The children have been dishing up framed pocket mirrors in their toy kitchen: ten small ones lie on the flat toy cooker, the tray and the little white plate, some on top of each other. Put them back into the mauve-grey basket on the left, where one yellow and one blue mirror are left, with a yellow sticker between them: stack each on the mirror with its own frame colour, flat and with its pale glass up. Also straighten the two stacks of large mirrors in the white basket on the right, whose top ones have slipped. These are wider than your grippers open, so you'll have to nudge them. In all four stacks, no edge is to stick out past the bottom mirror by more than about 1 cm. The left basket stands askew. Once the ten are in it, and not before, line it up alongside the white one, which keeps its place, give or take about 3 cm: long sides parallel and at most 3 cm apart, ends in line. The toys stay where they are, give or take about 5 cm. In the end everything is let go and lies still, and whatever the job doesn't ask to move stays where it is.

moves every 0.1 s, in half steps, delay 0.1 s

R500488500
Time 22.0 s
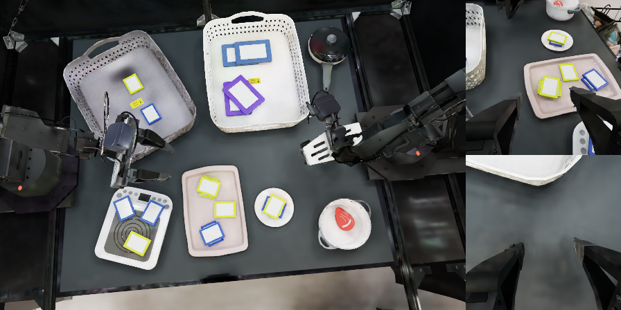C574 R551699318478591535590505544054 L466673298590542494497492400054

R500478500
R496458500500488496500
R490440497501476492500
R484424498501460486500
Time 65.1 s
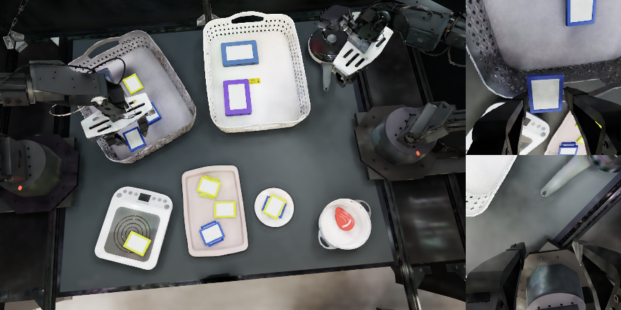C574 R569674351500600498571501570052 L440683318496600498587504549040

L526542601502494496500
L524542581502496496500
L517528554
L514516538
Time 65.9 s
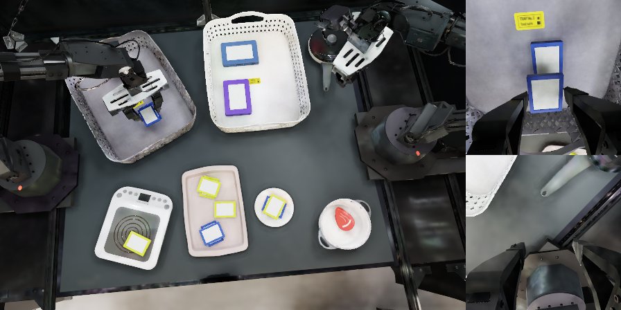C574 R569674351500600498571501570052 L444694336496600497585505552040

L509490513
L509490511
L505492509
L503494506
L502496504
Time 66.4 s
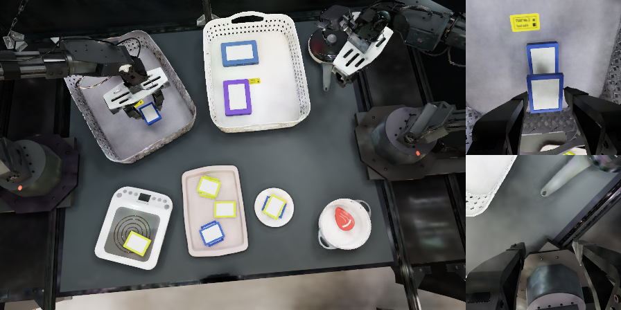C574 R569674351500600498571501570052 L445694337497600498585503552040

hold
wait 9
L493510509500498500500
L486522519
L482542522502496500500
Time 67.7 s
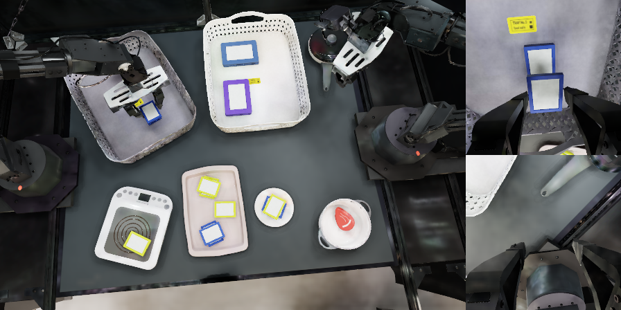C574 R569674351500600498571501570052 L445693339499600499585502552040

L476560518502496504500
L479554506499496506500
L484540498499496506500
L486526495497498506500
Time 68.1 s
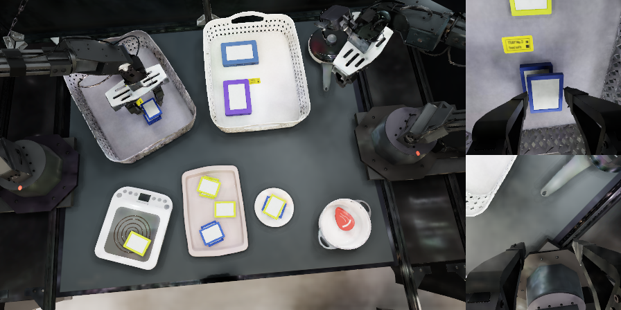C574 R569674351500600498571501570052 L444699343500600502585499553040

L487520493
L489518491
L489516491
L489516491
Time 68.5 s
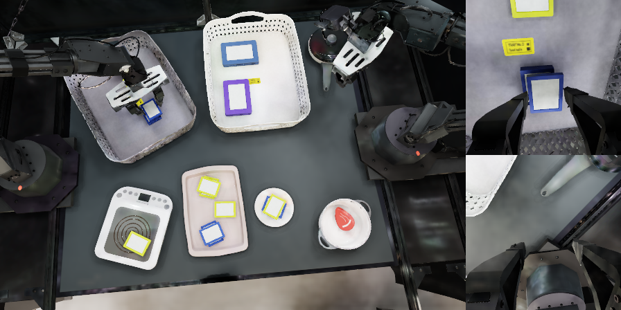C574 R569674351500600498571501570052 L443700343499600502584500554040

L491510493
L494508495
L498502498
hold
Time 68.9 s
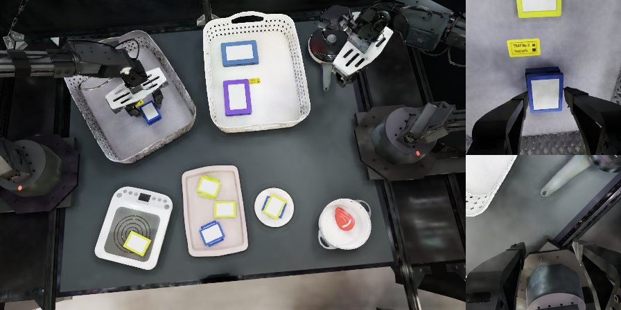C574 R569674351500600498571501570052 L442702342498600501584502554040

hold
hold
L500500500500500500514
L500500500500500500513
L500500500500500500509
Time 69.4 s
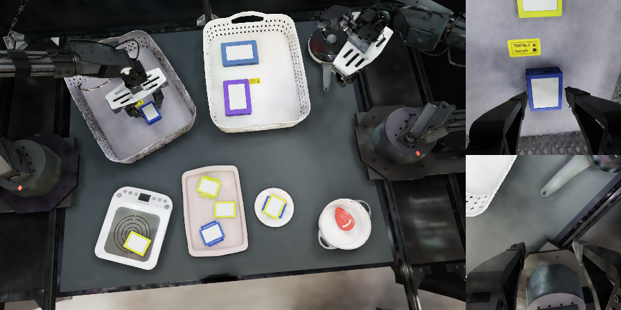C574 R569674351500600498571501570052 L442702342498600500584502554047

hold
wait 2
L502492502
L504482502
L508462499502506498500
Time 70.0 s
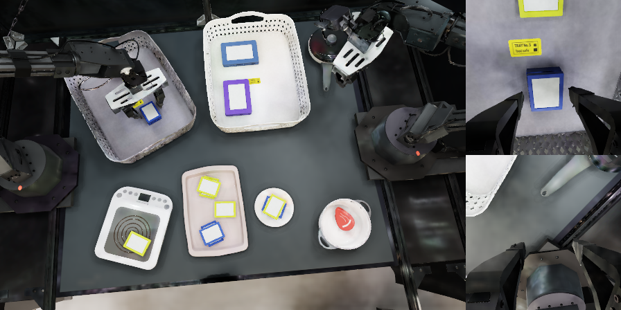C574 R569674351500600498571501570052 L442702341497600500584503554052

L515444495505512494500
L540422482509520491500
L562410466511528491500
L590412442513536491500
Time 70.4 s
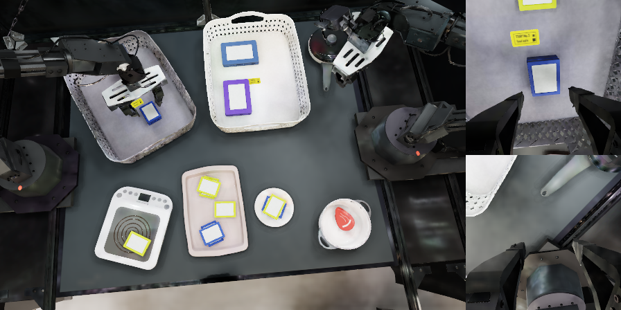C574 R569674351500600498571501570052 L444694339498600501587501549052

L607418428513538493500
L623442417513538493500
L625468412513538495500
L627488410513536495500
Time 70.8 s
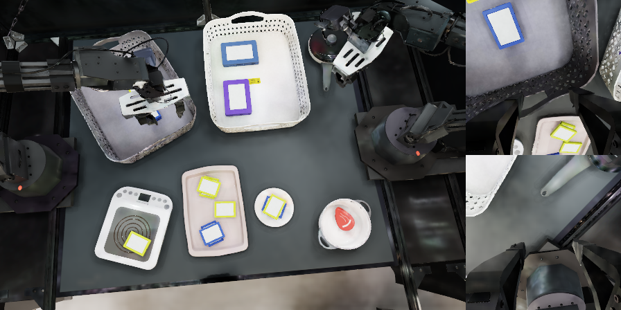C574 R569674351500600498571501570052 L462683327501600508596496529052

L629498410513536495500
L629506410515536495500
L629510410515536493500
L627514408515536495500
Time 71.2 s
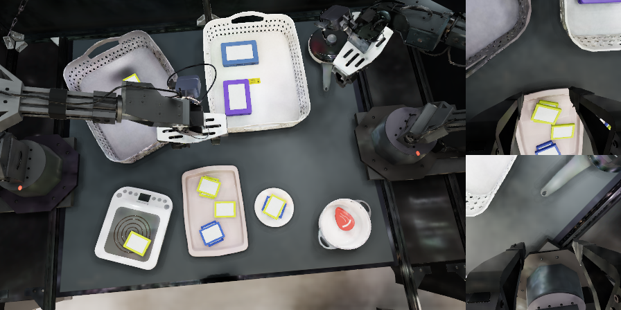C574 R569674351500600498571501570052 L483685312504599515600495507052

L630514406515536495500
L629512408515538495500
L627510408515538495500
L623510409514538497500
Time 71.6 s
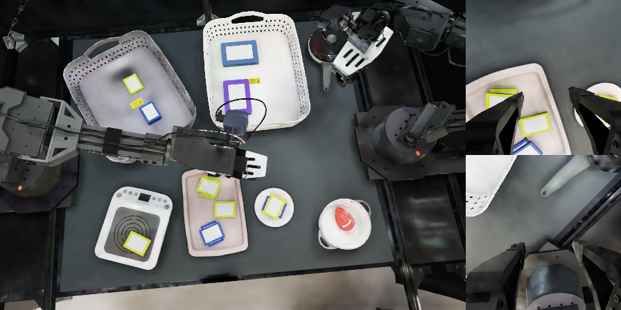C574 R569674351500600498571501570052 L504691296508597521599495486052

L617508413514536497500
L597506427515532493500
L580502439513530491500
L556494459509524489500
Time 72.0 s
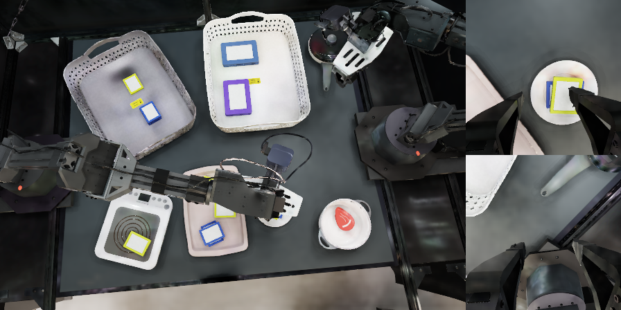C574 R569674351500600498571501570052 L522698283512596527594498465052

L537490473507518489500
L523478486505512488500
L517472492503508490500
L511470493501504492500
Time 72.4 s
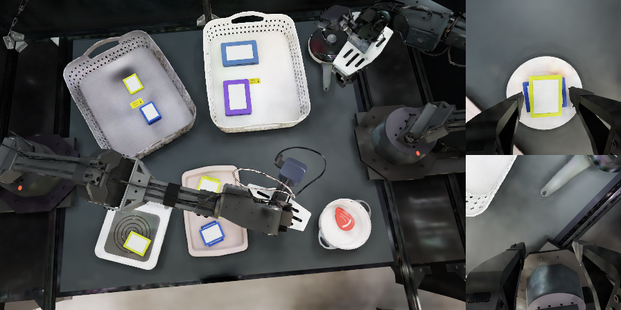C574 R569674351500600498571501570052 L527701279516594529590497457052

L509470491501504494500
L507470493501504494500
L507470493501504494500
L507472493501502494500
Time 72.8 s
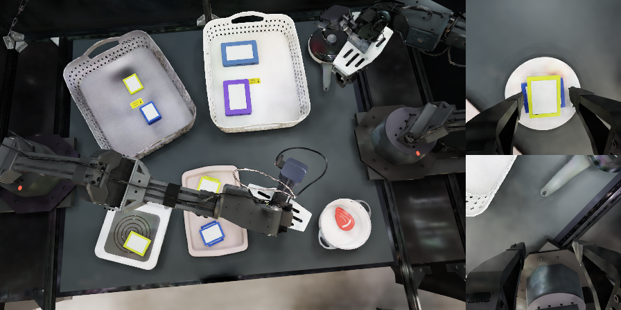C574 R569674351500600498571501570052 L528701279517594529590497457052

L505472494
L505474494
L506478499
L504486502
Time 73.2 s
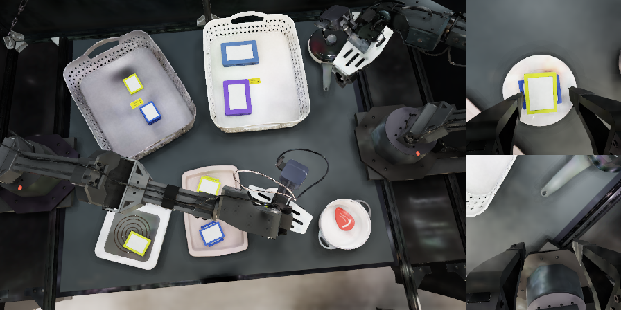C574 R569674351500600498571501570052 L528699278519594529590496456052

L502494502
hold
hold
hold
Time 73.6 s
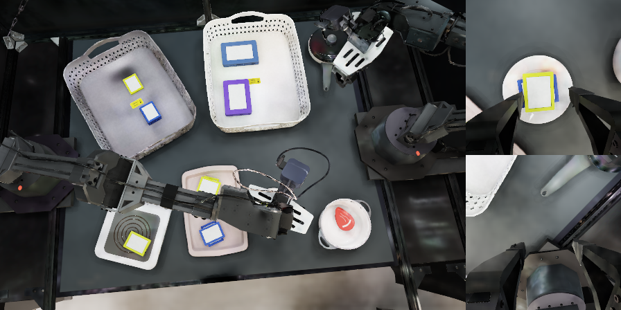C574 R569674351500600498571501570052 L528697278520594529589495456052

L494506499496500502500
L486512497491502505500
L484526498487504511500
L488540503483504514500
L491538509485502515500
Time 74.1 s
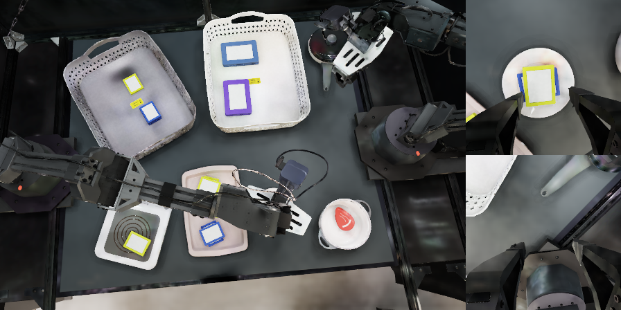C574 R569674351500600498571501570052 L527698276518595524588495454052

L495536512489500513500
L493534505493500509500
L494532501497500508500
L494530499499502506500
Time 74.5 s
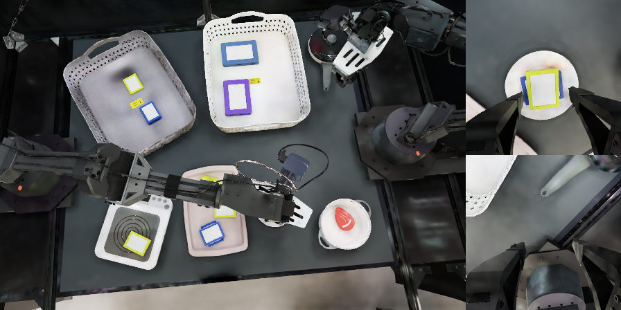C574 R569674351500600498571501570052 L527699278515597517589495454052

L494528499499502506500
L494530499
L494526501
L496518504
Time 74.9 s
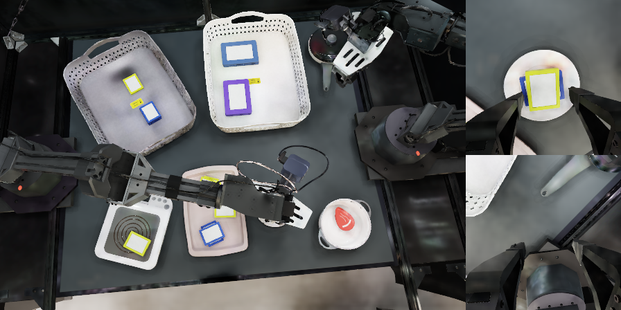C574 R569674351500600498571501570052 L527701277514598517588496453052

L496512502
L498508502
hold
hold
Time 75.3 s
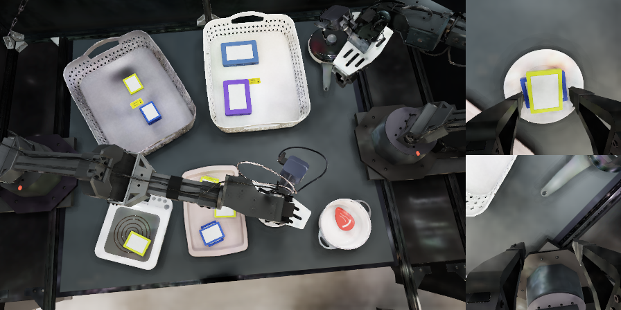C574 R569674351500600498571501570052 L526702277513598517588497453052

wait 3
L500500500500498500482
L500500500500498500482
L500498500500500500489
L502496500500500500494
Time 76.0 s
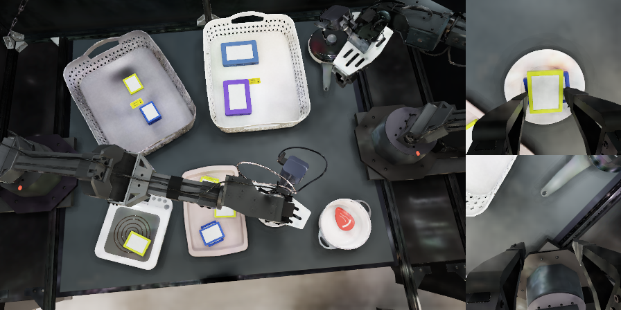C574 R569674351500600498571501570052 L526703277512598517588497453040

L500498500500500500494
L502496500500500498494
L500490500500500500504
L500478498
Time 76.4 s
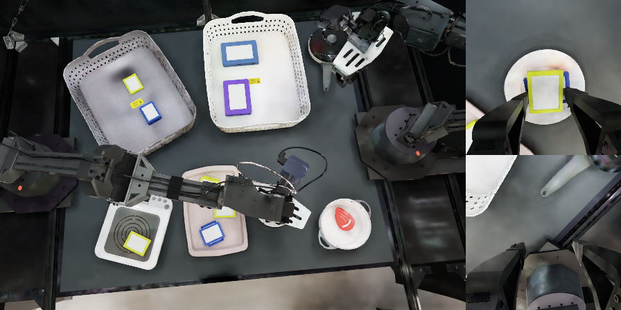C574 R569674351500600498571501570052 L526703277512598517588497453040

L491464505498494500500
L485454513498490500500
L460440538496482498500
L440430560496476496500
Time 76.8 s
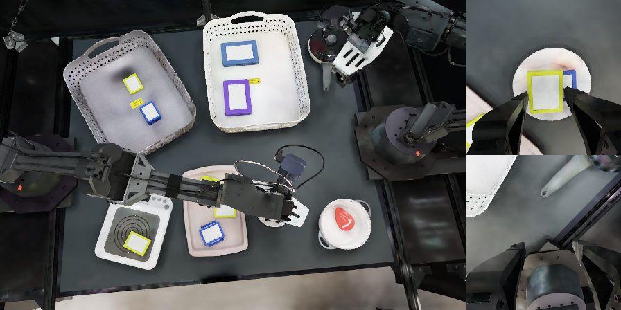C574 R569674351500600498571501570052 L523701279508598517590500456040

L416432582497472494500
L398442597496468498500
L390450602496468500500
L386454601496468500500
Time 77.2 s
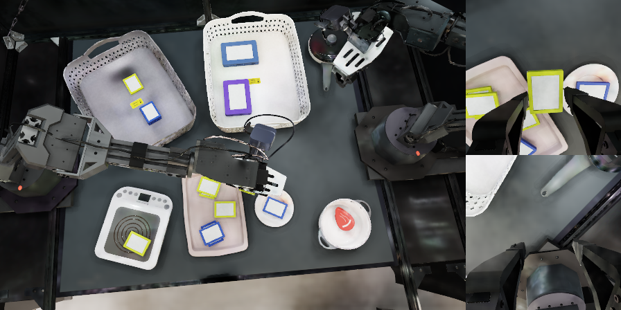C574 R569674351500600498571501570052 L508692293506598517596499472040

L386458597496468500500
L384460595498468500500
L382466595498468500500
L382472597498468500500
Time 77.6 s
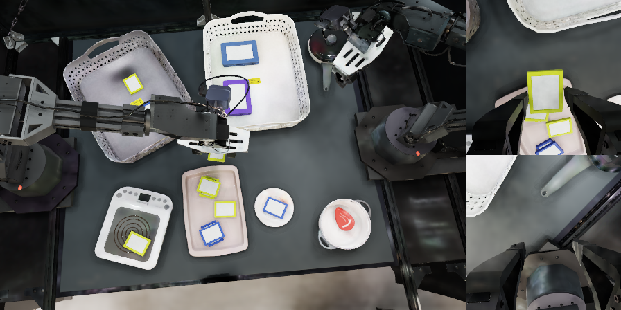C574 R569674351500600498571501570052 L488685311502599516600499492040

L382482601500468502500
L382492599500468502500
L382502599500468502500
L382512599500468502500
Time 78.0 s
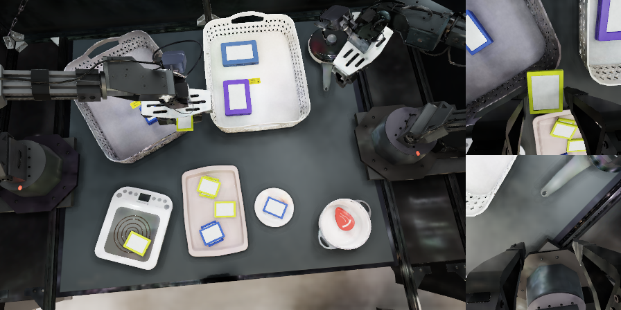C574 R569674351500600498571501570052 L468681329499599516599500511040

L380522599500468504500
L380528599500470504500
L386534593502470504500
L391536588502470504500
